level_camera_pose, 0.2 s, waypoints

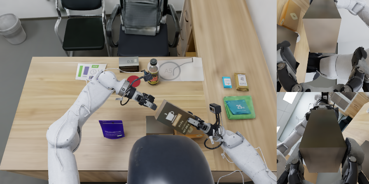R 207 941 354, -87 -33 37, -7 82 57, 77. L 56 894 395, 86 34 -37, 7 -82 -57, 110. Camera 1214, -2 89 46, 100 2 0
R552735338413467537493582557077 L514724349586534463507418443110

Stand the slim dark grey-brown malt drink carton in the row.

R552735339413467537493582557036 L514724349587533463507418443109
